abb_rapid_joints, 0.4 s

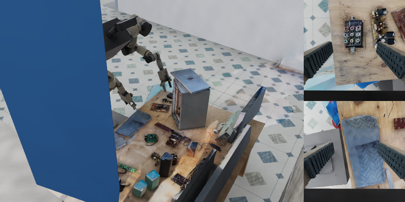R joints 24 105 124 89 25 -27 -103, 201 10 157, -2 44 -90, 98 -16 -9, 74. L joints 63 78 -76 -108 -1 63 -14, 233 492 68, 41 -4 -91, -7 -100 1, 74. Camera 1230 -1235 1304, -46 68 -56, 83 56 0
T_ROB_R: MoveAbsJ [23.5,104.8,124.2,88.9,25.1,-26.9,-102.9], vmax, fine, tool0;
T_ROB_R: g_MoveTo 74.2;
T_ROB_L: MoveAbsJ [63.0,78.3,-76.2,-108.1,-1.1,63.0,-13.8], vmax, fine, tool0;
T_ROB_L: g_MoveTo 74.4;

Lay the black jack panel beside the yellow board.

Stop;
